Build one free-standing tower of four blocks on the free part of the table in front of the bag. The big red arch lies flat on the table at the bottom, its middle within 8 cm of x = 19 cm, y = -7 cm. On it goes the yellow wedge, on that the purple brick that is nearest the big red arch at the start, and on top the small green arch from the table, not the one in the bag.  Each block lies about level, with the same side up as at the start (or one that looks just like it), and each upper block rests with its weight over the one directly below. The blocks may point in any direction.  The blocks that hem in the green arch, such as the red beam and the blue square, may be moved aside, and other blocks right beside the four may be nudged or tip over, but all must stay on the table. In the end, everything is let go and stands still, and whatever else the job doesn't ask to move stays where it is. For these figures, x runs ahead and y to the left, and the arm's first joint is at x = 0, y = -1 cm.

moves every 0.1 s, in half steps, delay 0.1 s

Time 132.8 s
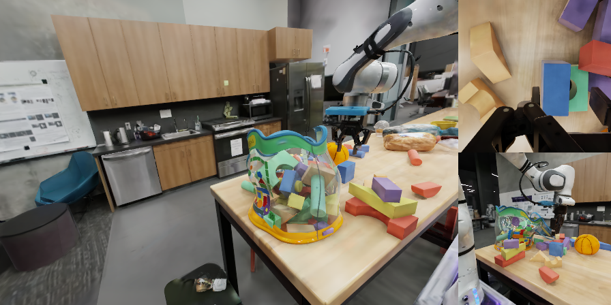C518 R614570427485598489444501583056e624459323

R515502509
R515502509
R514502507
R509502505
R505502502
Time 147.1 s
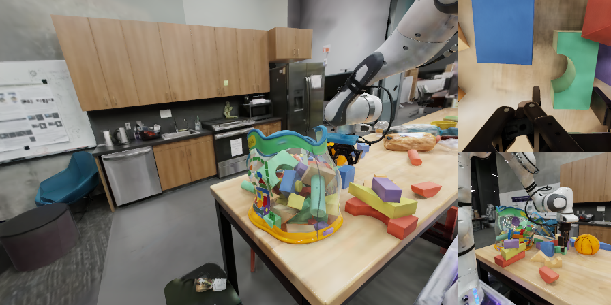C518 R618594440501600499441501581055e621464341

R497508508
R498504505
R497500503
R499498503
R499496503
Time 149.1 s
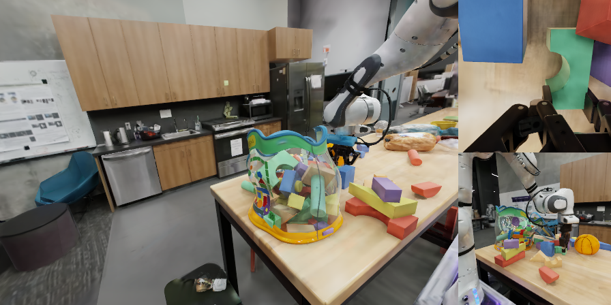C518 R618595441500600500442500581035e621465343

hold
R509498505
R518496512
R522488516
R525480518
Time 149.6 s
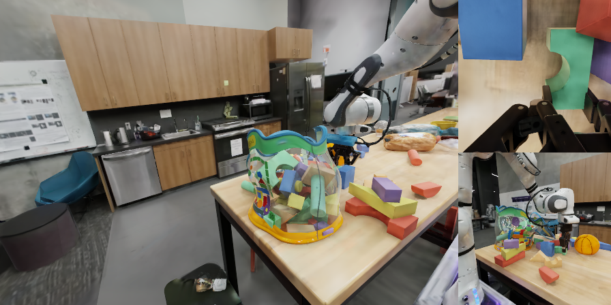C518 R619595442500600500443499582035e621465343

R517470514
R513464510
R508442503
R506420499
R505384487500488500490
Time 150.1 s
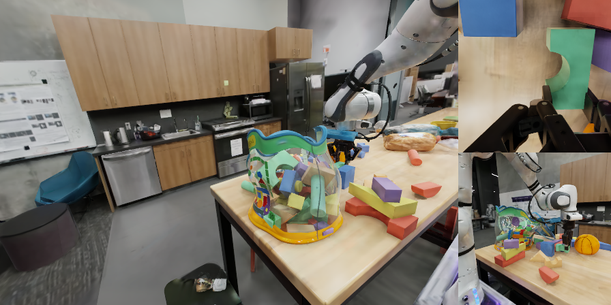C518 R621589444500600500444500583035e622464340

R503358477500482500490
R499348452502472499490
R497350434504464498490
R491370404503458497490
R489392378503454497490
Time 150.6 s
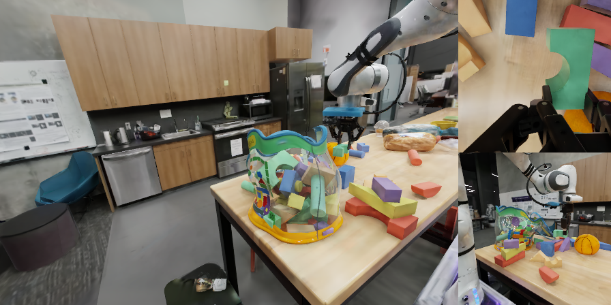C518 R619566440498600499435499576035e623460327

R488430370502458495490
R490458371504462494490
R493476377504464494490
R500488409506474493490
R501494410507474495490
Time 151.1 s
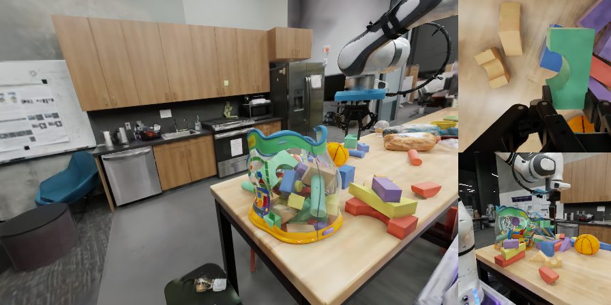C518 R615553420497600498420499560035e627459305

R502500408506472493490
R497502397506470493490
R501500417506476493490
R500500415507476495490
R501500410507474495490
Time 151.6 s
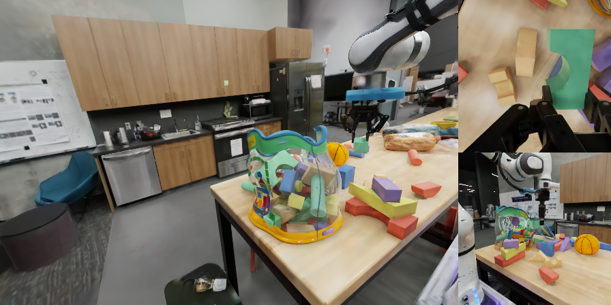C518 R611553405497600497412498548035e630462289

R498502400506470493490
R501502421508476492490
R501502417508476494490
R501502412508474494490
R499504402508470494490
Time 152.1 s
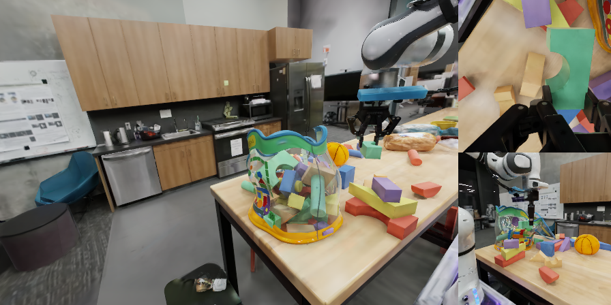C518 R609552391497600497407498537035e634468277

R502502425508476494490
R503520431510482493490
R505534437508488494490
R505546441508490494490
R506544447508492494490
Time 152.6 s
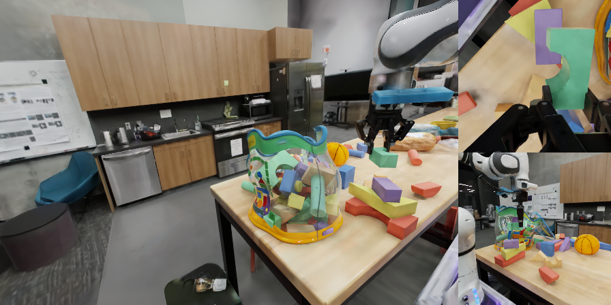C518 R606555377497600497404498527035e639476264

R506532465508494494490
R507530480509496496490
R507530491507498497490
R507532497507498497490
R506532504507498497490
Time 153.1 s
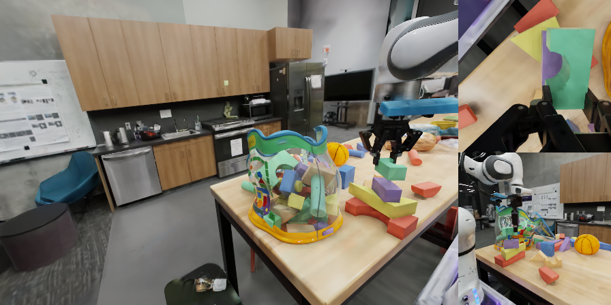C518 R607560371498600496403499525035e641481259

R505530507507498497490
R504528509509498496490
R505528511509498496490
R505528511509498496490
R505522511507498497490
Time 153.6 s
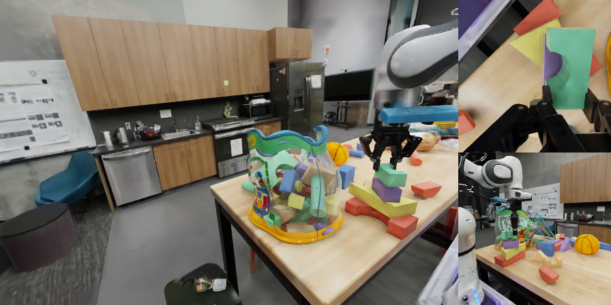C518 R606564371498600497403499525035e641481259

R507516510507498497490
R505512511507498497490
R506510513507498497490
R506510513507498497490
R506510513507498497490
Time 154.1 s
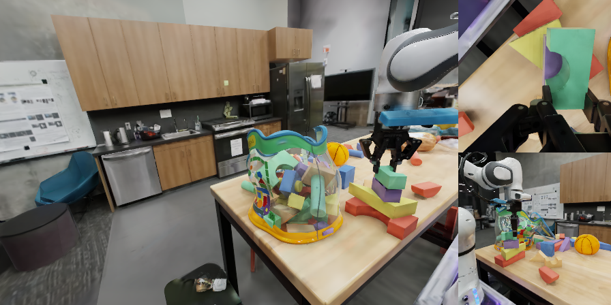C518 R606565371498600497403499525035e641481259

R506508508507498497490
R507506506505498496490
R509502505
R510498502
R510498502
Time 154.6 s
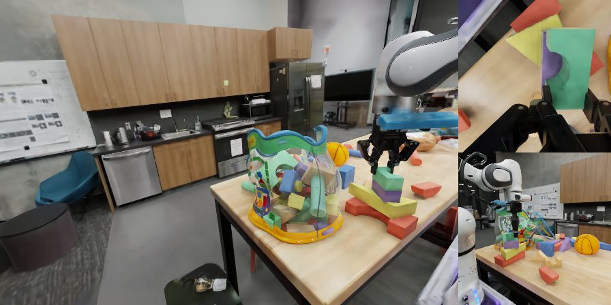C518 R606566372499600499403500524035e640481258

R509498501
R506498499
hold
hold
hold
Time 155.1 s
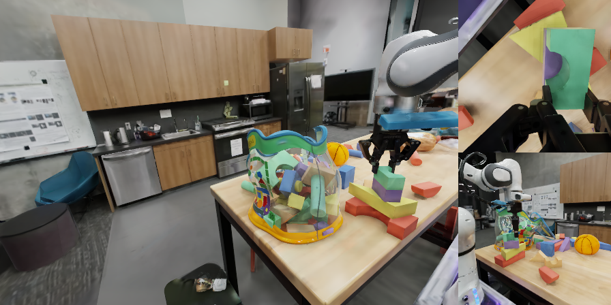C518 R607566373500600500403500524035e640482258

hold
hold
R499502498500500500526
R499502498500500500526
R500502500500500500526
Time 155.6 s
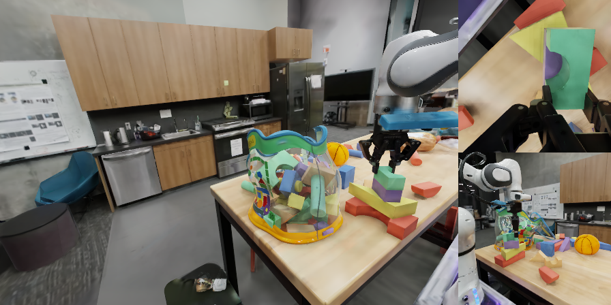C518 R607566372500600500403500524039e640482258

R500500500500500500518
R500498500500500500509
R500494500
R500470500
R500444500
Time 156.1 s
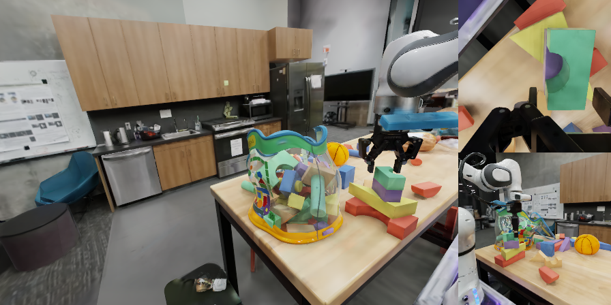C518 R607566372500600500403500524061e640482257

R500406500
R500376500
R498376501
R497386499
R497424497
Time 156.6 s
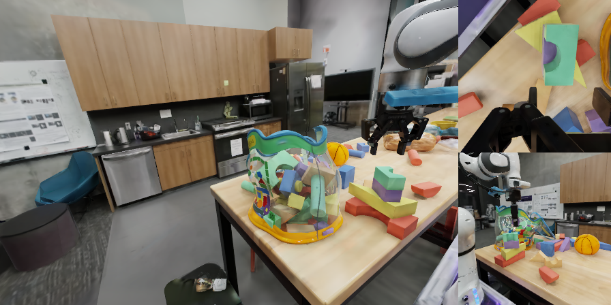C518 R608551373500600502403499524061e640484255

R497456497
R495478498494500501500
R495488498494500501500
R495490498494500501500
R494492501
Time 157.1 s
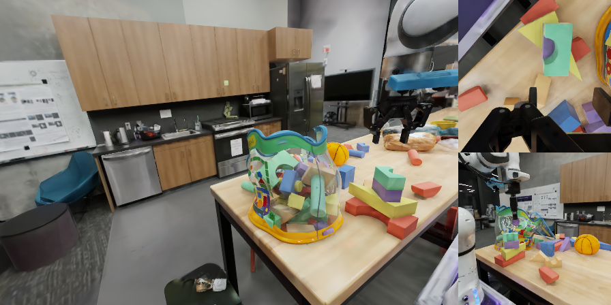C518 R608544372500600502403500524061e640484255

R494494501
R494498501
R494500501
R493500499
R495500498
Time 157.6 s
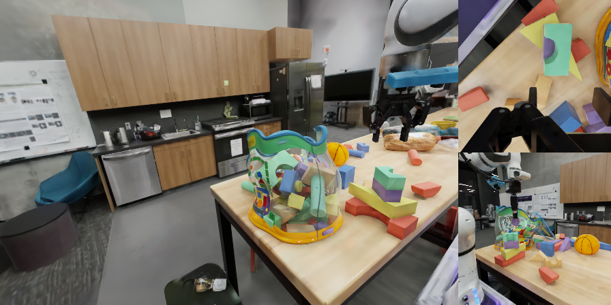C518 R608543373501600500403501524061e640482257

R495500498
R497500497
hold
hold
hold
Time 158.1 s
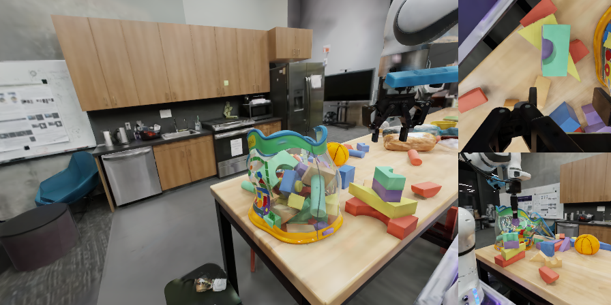C518 R607543373500600500403500524061e640482257

hold
hold
hold
hold
hold
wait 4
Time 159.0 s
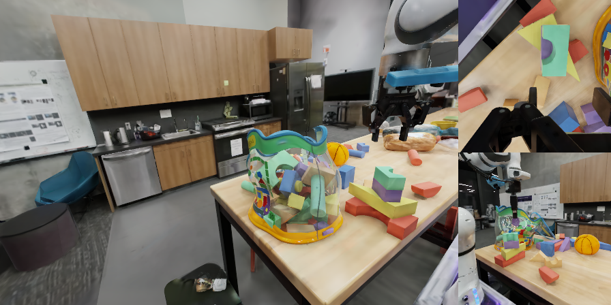C518 R607543372500600500403500524061e640483257

hold
hold
hold
hold
hold
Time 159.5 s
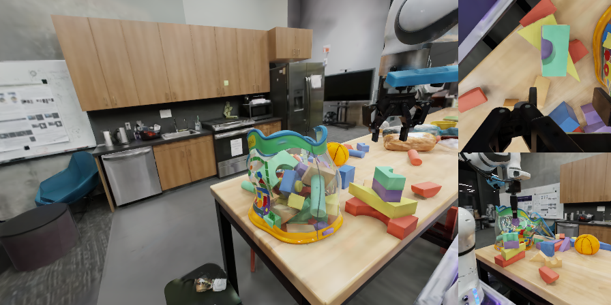C518 R607543372500600500403500524061e640483257

done
